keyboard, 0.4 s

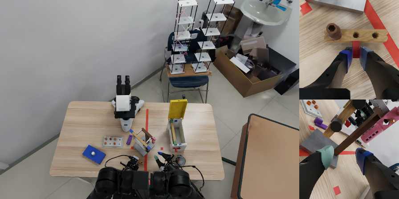R 57 1208 315, -72 1 69, 47 -73 50, 33. L -84 1287 276, 34 75 56, 86 0 -51, 10. Camera 1325, 1 85 52, 100 -1 0

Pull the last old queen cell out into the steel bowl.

L> d29 r1 s2 e17 x10
